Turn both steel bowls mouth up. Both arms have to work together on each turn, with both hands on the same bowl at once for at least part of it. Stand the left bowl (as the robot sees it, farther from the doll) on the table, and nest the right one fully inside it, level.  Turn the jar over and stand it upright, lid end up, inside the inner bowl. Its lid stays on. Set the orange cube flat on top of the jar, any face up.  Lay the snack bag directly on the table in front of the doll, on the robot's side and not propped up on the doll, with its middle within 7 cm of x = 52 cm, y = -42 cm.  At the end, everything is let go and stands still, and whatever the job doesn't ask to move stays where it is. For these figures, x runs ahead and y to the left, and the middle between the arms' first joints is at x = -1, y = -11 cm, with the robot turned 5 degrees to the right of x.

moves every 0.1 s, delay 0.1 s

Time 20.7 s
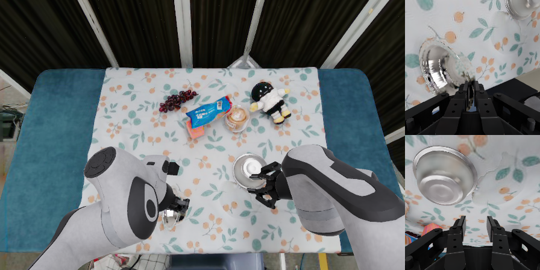C569 R541691282443581516475502403032e562550201 L487683262535592481591462486007e449549184

R526503528498502497500 L492502518503499514493
R529509522498502498500 L492503519503499515493
R531515516 L491505520503500517493
R534519513 L491506520503500518493
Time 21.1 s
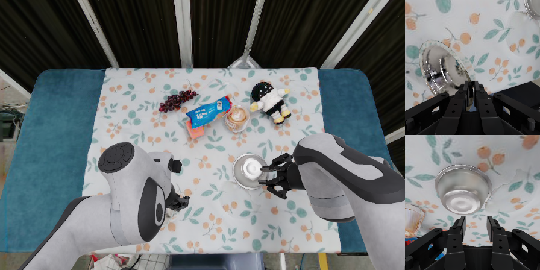C569 R551691288446582516474501404032e562551205 L483684264521596482596477485007e451550185

R535520512 L491509523503500520493
R533520511 L491511524503500522493
R521515510 L491515526503500524493
R511510509 L493517527504500523493
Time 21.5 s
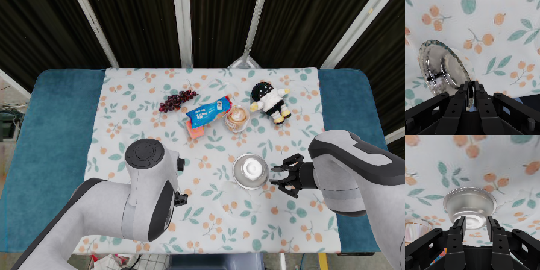C569 R560695289446583516472500404032e562553211 L477686266501599483599496484007e453550187

R503505509 L496519527504500522493
R499502509 L499521527503500521493
R498501508 L501522525502499520493
R498501508 L503522523501498518493
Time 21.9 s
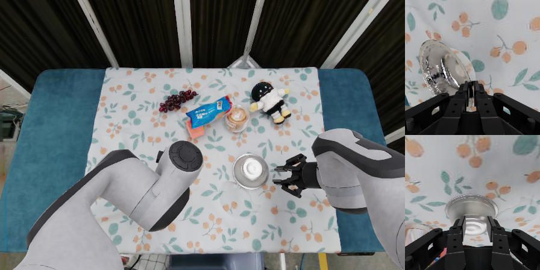C569 R563698290446583515473499404032e562554215 L469691271468594488594530482007e449550202

R498501507 L507520520500497512493
R498502505 L508519518500497510493
R498502503 L507518516501498510493
R498501501 L506515515501499510493
